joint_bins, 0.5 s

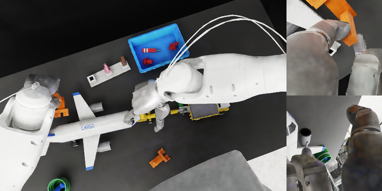R joints 105 -28 -36 95 -85 5 16, 338 23 155, -39 12 -91, -58 -80 14, 72, tips -53 -58 199, -49 -142 198, -19 -80 96, 0 -82 92, 20 -87 81. L joints 77 -52 6 82 -117 35 -4, 521 264 132, -10 15 -98, 99 -7 -12, 9, tips -38 92 190, -38 109 193, -17 78 100, 1 80 93, 21 83 84. Camera 256 60 998, 19 -7 -98, -35 -94 0

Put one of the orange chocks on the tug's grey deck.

121 138 124 133 88 112 139 203 128 128 128 128 128 128 128 128 128 128 128 128 128 128 128 128 128 128 128 128 128 128 0 128 128 128 128 128 128 128 128 128 128 128 128 128 128 128
